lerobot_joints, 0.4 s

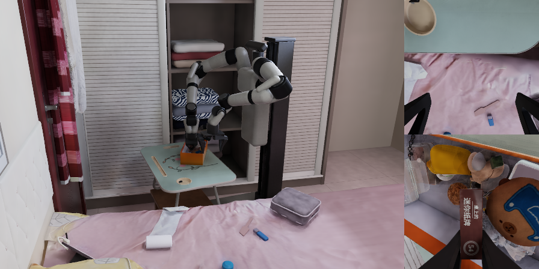R joints -68 32 -98 -97 -31 -5 -79, 313 -137 66, -12 -42 -90, 25 86 -44, 18. L joints -54 74 -74 -141 -7 58 -57, 318 190 178, 4 3 -100, -100 -1 -4, 89. Camera 927 1695 851, -33 -88 -34, -94 35 0
{"right_j1.pos": -67.5, "right_j2.pos": 32.3, "right_j3.pos": -98.0, "right_j4.pos": -97.1, "right_j5.pos": -31.4, "right_j6.pos": -5.5, "right_j7.pos": -79.1, "right_grip.pos": 20, "left_j1.pos": -54.4, "left_j2.pos": 73.5, "left_j3.pos": -74.0, "left_j4.pos": -140.5, "left_j5.pos": -7.2, "left_j6.pos": 58.1, "left_j7.pos": -56.6, "left_grip.pos": 99}

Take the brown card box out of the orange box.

{"right_j1.pos": -69.2, "right_j2.pos": 33.1, "right_j3.pos": -97.7, "right_j4.pos": -98.4, "right_j5.pos": -30.1, "right_j6.pos": -6.0, "right_j7.pos": -79.3, "right_grip.pos": 0, "left_j1.pos": -54.4, "left_j2.pos": 73.5, "left_j3.pos": -74.0, "left_j4.pos": -140.5, "left_j5.pos": -7.2, "left_j6.pos": 58.1, "left_j7.pos": -56.6, "left_grip.pos": 99}
